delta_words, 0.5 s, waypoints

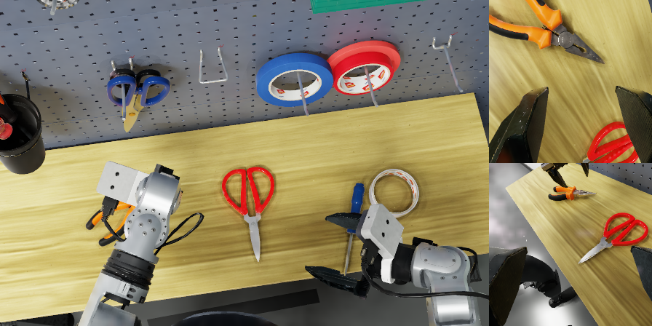R 111 891 144, -88 38 28, 40 30 87, 82. L -137 979 236, -16 96 24, 33 -17 93, 51. Camera 1060, 0 96 28, 100 0 0

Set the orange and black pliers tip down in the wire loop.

L left 21 down 13 away 5 tipaway 1 ccw 31 tipright 18 close 3
